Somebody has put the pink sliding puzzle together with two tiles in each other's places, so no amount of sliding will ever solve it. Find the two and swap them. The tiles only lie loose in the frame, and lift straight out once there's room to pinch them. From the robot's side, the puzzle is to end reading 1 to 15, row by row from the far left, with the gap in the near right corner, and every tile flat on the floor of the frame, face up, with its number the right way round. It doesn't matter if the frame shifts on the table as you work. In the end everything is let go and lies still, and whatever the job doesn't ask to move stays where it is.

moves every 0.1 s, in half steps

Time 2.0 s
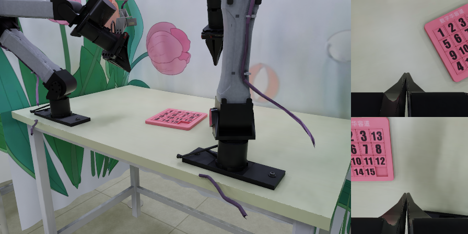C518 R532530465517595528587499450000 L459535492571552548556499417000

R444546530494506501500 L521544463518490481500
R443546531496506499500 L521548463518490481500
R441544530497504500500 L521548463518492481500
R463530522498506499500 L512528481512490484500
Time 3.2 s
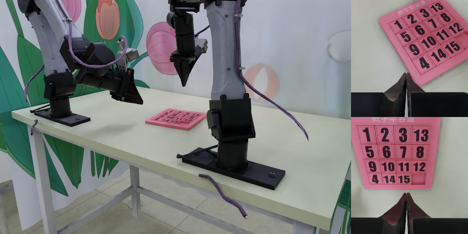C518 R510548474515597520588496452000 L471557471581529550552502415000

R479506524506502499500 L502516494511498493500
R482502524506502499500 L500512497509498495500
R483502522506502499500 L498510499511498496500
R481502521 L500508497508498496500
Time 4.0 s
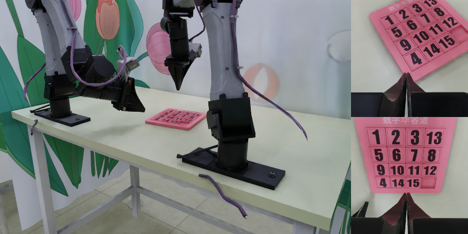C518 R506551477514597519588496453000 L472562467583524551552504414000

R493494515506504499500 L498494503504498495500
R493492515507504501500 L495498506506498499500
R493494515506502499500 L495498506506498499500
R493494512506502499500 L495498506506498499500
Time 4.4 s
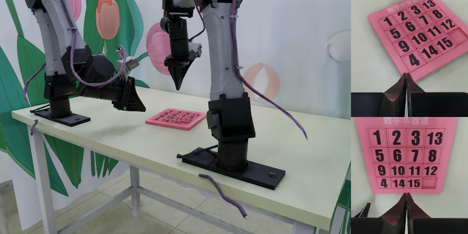C518 R506551477514597519588496452000 L473562467583524551552502415000

R493494512506502499500 L495498506506498499500
R493494512506502499500 L495498506506498499500
R493494512506502499500 L495498506506498499500
R493494512506502499500 L495498504
R497496510 L495500504
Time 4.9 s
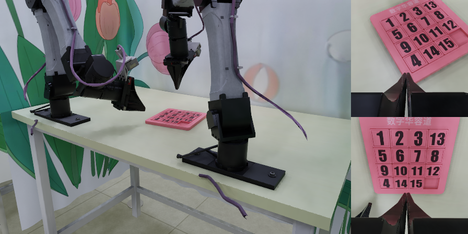C518 R505550478514597520588497452000 L472561467583522552552504415000

R499498507
R502500504
hold
hold
hold
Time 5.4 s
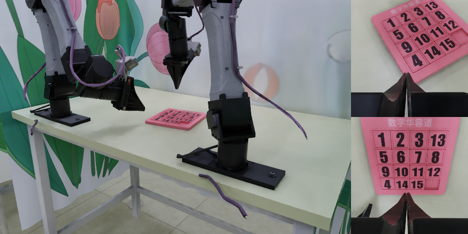C518 R505550478514597521588497452000 L472561468582522552553505415000

hold
hold
hold
hold
R487524487494500501500 L509514502
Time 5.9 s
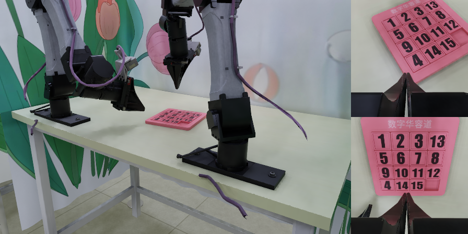C518 R505550479515597522587498452000 L472562467583522552553504415000

R474550475489500501500 L515526504
R465572460480500502500 L518538509504500505500
R477564457479502501500 L511530511505500509500
R471564460479502504500 L507526511504500511500
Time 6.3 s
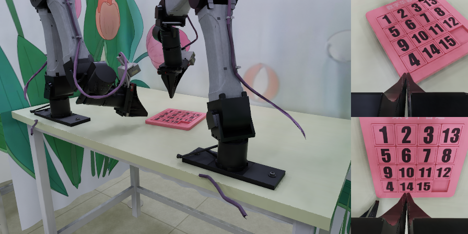C518 R500558476515597517588495452000 L474566468583521552553504415000

R461564462482502507500 L505524504501502506500
R461560462482502507500 L506522502
R456566458479502507500 L499522502499504507500
R453568463480504510500 L498522499498504509500
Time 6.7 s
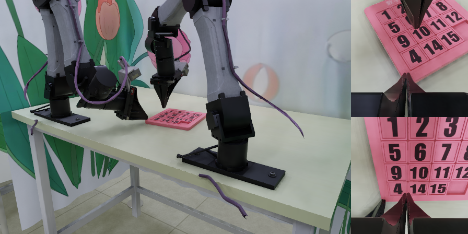C518 R493566474513598512588495452000 L474568468583521552553505415000

R457560464481502508500 L499520494497504508500
R477554464482502507500 L503520490495506509500
R492544471488502506500 L507520485494508511500
R512550471487502497500 L501534483494514518500
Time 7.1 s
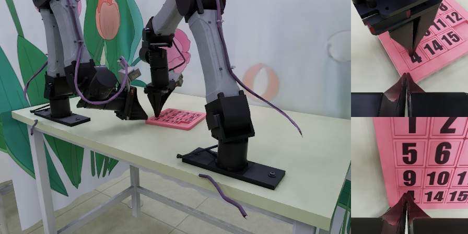C518 R489573472510599509588495452000 L474569468582521553553505415000

R527560462482502491500 L494548478492518524500
R525554464482502491500 L486564476493524532500
R525554464482502491500 L477578474489528540500
R544548456483500489500 L478578476491526538500
R559542450483500489500 L478576476491526538500
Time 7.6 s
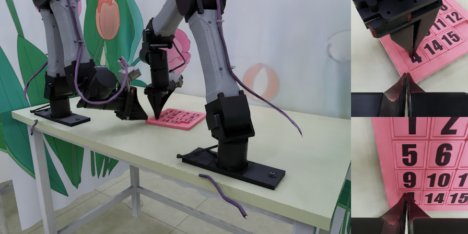C518 R489573472510599510588496452000 L474569468582521553553505415000

R565540442483500489500 L478576476491526538500
R572536440480500487500 L478576476491526538500
R575534442479498484500 L478576476491526538500
R566534447482496484500 L478576476491526538500
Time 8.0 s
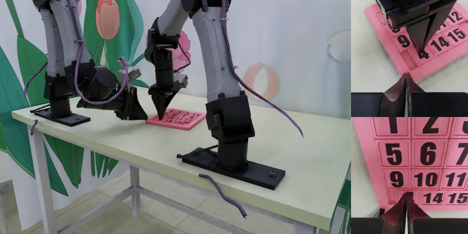C518 R492573470508599511587498451000 L474569468582521553553505415000

R562534449482496484500 L478576476491526538500
R559534450482496484500 L478576476491526538500
R562534449483496487500 L478576476491526538500
R562534449483496487500 L478576476491526538500
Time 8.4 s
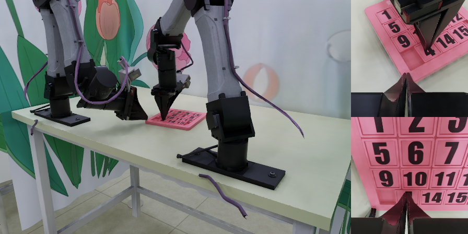C518 R494573469509599510587497451000 L474569468582521553553505415000

R563532448481496485500 L478576476491526538500
R556532450481496485500 L478576476491526538500
R551532454483496487500 L478576476491526538500
R549532457484496488500 L478576476491526538500
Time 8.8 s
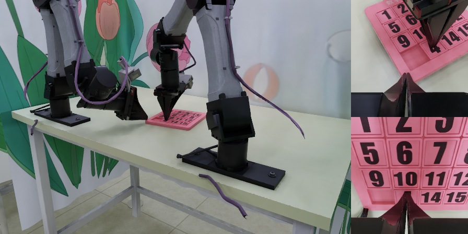C518 R496573468509599510587497451000 L474569468582521553553505415000

R546532457483496487500 L478576476491526538500
R546532457483498487500 L478576476491526538500
R545532459483498487500 L478576476491526538500
R543532460484498488500 L478576476491526538500
R543532460484498488500 L478576476491526538500
R545532459483498487500 L478576476491526538500
R526530467485498491500 L478576476491526538500
R511530476488498493500 L478576476491526538500
R499530482488498496500 L478576476491526538500
R494528485488500499500 L478576476491526538500
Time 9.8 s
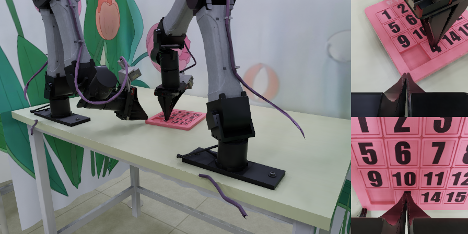C518 R497573468509599509587496451000 L474569468582521553553505415000

R489528489490500500500 L478576476491526538500
R483528492492500501500 L478576476489526537500
R482526491490502503500 L478576476489526537500
R487528485489502501500 L478576476491526538500
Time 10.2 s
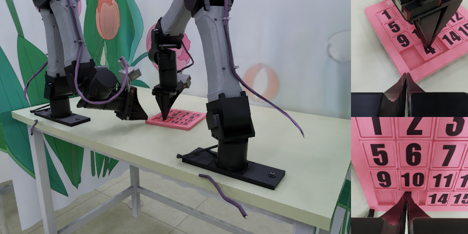C518 R495573469509599510588497452000 L474569468582521553553505415000

R487528485489502501500 L478576476491526538500
R484528485489502501500 L478576476491526538500
R480528487489502501500 L478576476491526538500
R483528487488502503500 L478576476491526538500
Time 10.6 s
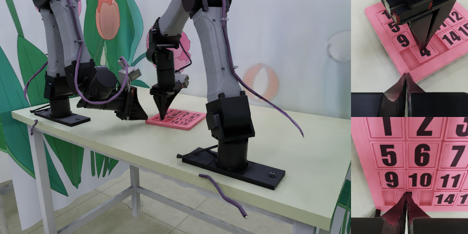C518 R493573470509599510587497452000 L474569468582521553553505415000

R488528483486500502500 L478576476491526538500
R493528479489500501500 L478576476489526537500
R494528478489500501500 L478576476489526537500
R494528478489502501500 L478576476491526538500
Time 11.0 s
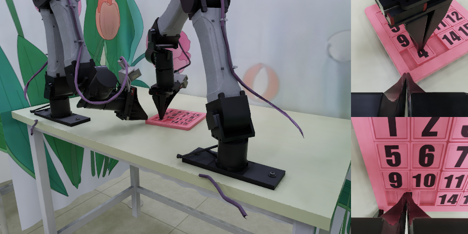C518 R492573471509599509587497452000 L474569468582521553553505415000

R494528478489502501500 L478576476491526538500
R494528478489500501500 L478576476491526538500
R496528476489500501500 L478576476491526538500
R496528476489500501500 L478576476491526538500
R525530471488500493500 L478576476489526537500
R554532463485500486500 L478576476489526537500
R563532461485500483500 L478576476491526538500
R561534461485498483500 L478576476491526538500
R559534463486498482500 L478576476491526538500
R522496474493498492500 L478576476491526538500
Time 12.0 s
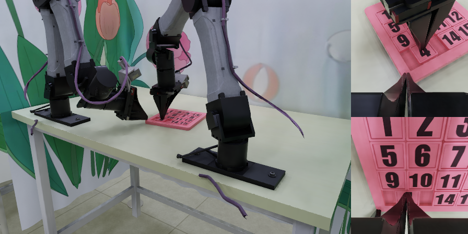C518 R493573471509599509587497451000 L474569468582521553553505415000

R490460487499500504500 L478576476491526538500
R490460490 L478576476491526538500
R490462500505500506500 L478576476489526537500
R491482498502500504540 L478576476489526537500
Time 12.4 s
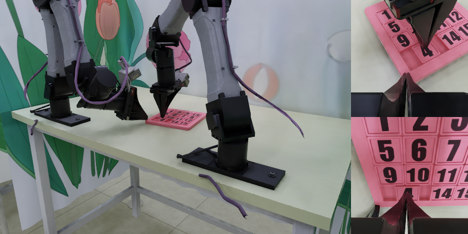C518 R493572470510599507587495451007 L474569468582521553553505415000

R494496498498500503540 L478576476491526538500
R497510490496500502530 L478576476491526538500
R501522483494500501500 L478576476491526538500
R504528478493500499500 L478576476489526537500
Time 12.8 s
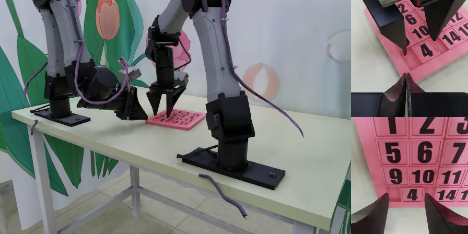C518 R492572471509599509587497451044 L474569468582521553553505415000

R510534470490498497500 L478576476489526537500
R513534470488498496500 L478576476491526538500
R514532473488498496500 L478576476491526538500
R517530475489498494500 L478576476491526538500
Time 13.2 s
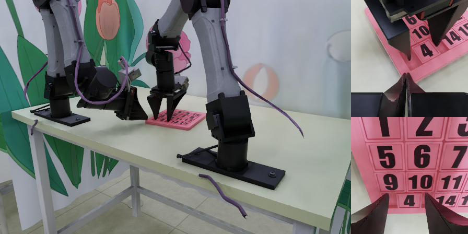C518 R493575470510599507587495451044 L474569468582521553553505415000

R517530475489498494500 L478576476489526537500
R520536475489498494500 L478576476491526538500
R521538473488498493500 L478576476491526538500
R521536473488498493500 L478576476491526538500
R521536473488500493500 L478576476489526537500
R521536473488500493500 L478576476489526537500
R521536473488500493500 L478576476491526538500
R521536473488500493500 L478576476491526538500
R521536473488500493500 L478576476491526538500
R521536473488500493500 L478576476491526538500
R521536473488500493500 L478576476489526537500
R521536473488500493476 L478576476489526537500
R521536473488500493476 L478576476491526538500
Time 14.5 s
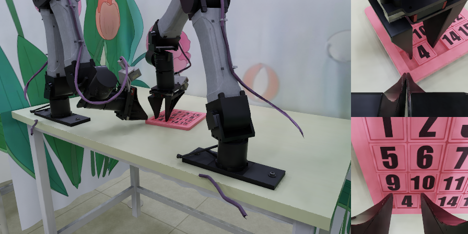C518 R492575470509599508587496451032 L474569468582521553553505415000

R525536471487500490487 L478576476491526538500
R525536471487500490491 L478576476491526538500
R525536471486500492491 L478576476489526537500
R525536471486500492491 L478576476489526537500
R520516480492500494490 L478576476491526538500
R517496488498500496490 L478576476491526538500
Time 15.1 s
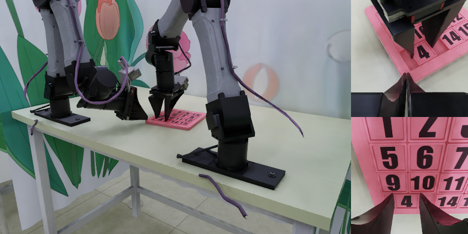C518 R492575470509599508587496451030 L474569468582521553553505415000

R509476492500500497490 L478576476491526538500
R504456495503500500490 L478576476491526538500
R503446500 L478576476491526538500
R500442500505500504490 L478576476489526537500
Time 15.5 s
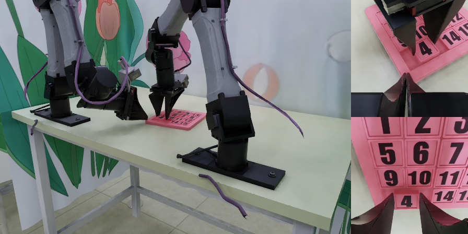C518 R493572470510599507587494451030 L474569468582521553553505415000

R488460526503500502490 L478576476489526537500
R476482550500500500490 L478576476491526538500
R466498570 L478576476491526538500
R467518563494500498490 L478576476491526538500
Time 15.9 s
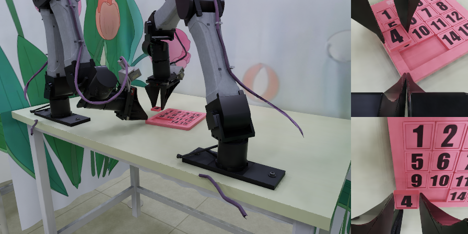C518 R488568480510599509587496451030 L474569468582521553553505415000

R468518561494500498490 L478576476489526537500
R464512566 L478576476489526537500
R477508543 L478576476491526538500
R479514540 L478576476491526538500
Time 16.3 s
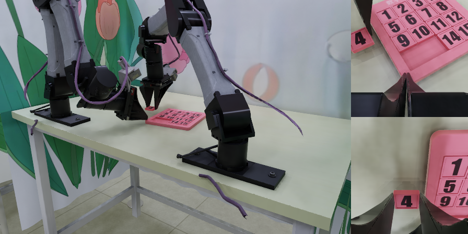C518 R483571491510599508587495451030 L474569468582521553553505415000

R479514540 L478576476491526538500
R474518546 L478576476491526538500
R486518522497498500490 L478576476489526537500
R496512502500498500490 L478576476489526537500
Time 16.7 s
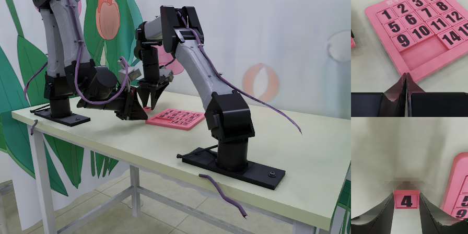C518 R480573498510599508587495451030 L474569468582521553553505415000

R506516489497498498490 L478576476491526538500
R512526484492498497490 L478576476491526538500
R513526483491498495490 L478576476491526538500
R515528484491498495490 L478576476491526538500
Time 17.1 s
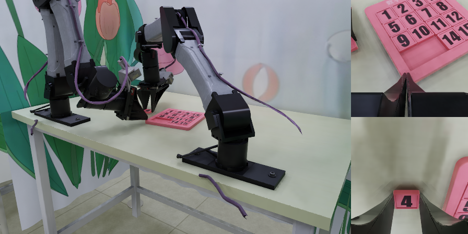C518 R480575498510599508587495451030 L474569468582521553553505415000

R516532482491498495490 L478576476491526538500
R518534481489498494490 L478576476489526537500
R520538480488498493490 L478576476489526537500
R520544480486498492490 L478576476491526538500
R522548479486498492490 L478576476491526538500
R523548480486498492490 L478576476491526538500
R522548479486498492490 L478576476489526537500
R522548479486498492490 L478576476489526537500
R522548479486498492490 L478576476491526538500
R522548479486498492490 L478576476491526538500
R522548479486498492490 L478576476491526538500
R522548479486498492490 L478576476489526537500
R523548480486498492490 L478576476489526537500
R519522489492500494490 L478576476491526538500
R514496498500500497490 L478576476491526538500
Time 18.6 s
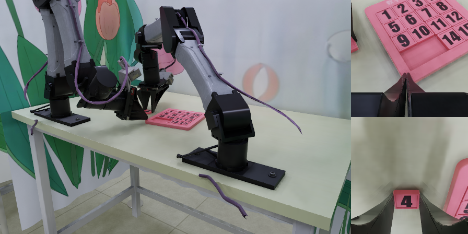C518 R480576498510599508587495451030 L474569468582521553553505415000

R513498500500500497515 L478576476491526538500
R514498498500500497515 L478576476491526538500
R512500497500500497511 L478576476491526538500
R510500497 L478576476489526537500
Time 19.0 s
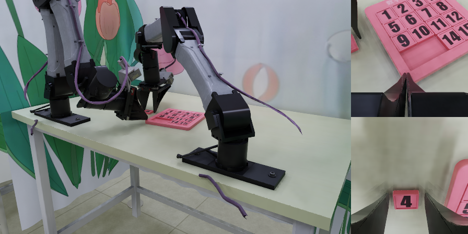C518 R480576498511599509587495451044 L474569468582521553553505415000

R511500496 L478576476489526537500
R512500494 L478576476491526538500
R506494492496500499500 L478576476491526538500
R500490490493500499500 L478576476491526538500
R501476493 L478576476489526537500
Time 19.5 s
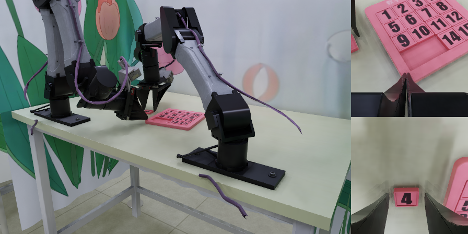C518 R480574498511599509587494451044 L474569468582521553553505415000

R498472496 L478576476489526537500
R528472494503500500460 L478576476491526538500
R555474492508500496460 L478576476491526538500
R581464484511500493478 L478576476491526538500
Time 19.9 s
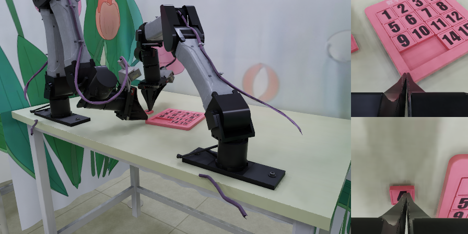C518 R482574497513599509587493451000 L474569468582521553553505415000

R594448487518498493500 L478576476489526537500
R604452487521498493500 L478576476489526537500
R606470478516496492500 L478576476491526538500
R603486471512496491500 L478576476491526538500
